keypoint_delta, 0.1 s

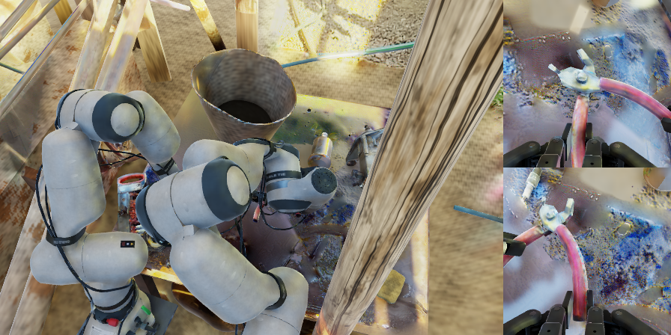R 147 1127 746, -9 93 37, 98 1 21, 20. L 34 1153 799, 55 82 17, 76 -40 -52, 20. Camera 1224, 0 77 64, 100 0 0

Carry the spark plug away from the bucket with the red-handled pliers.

R468468534540510481501507472 L469489526501497495531486472
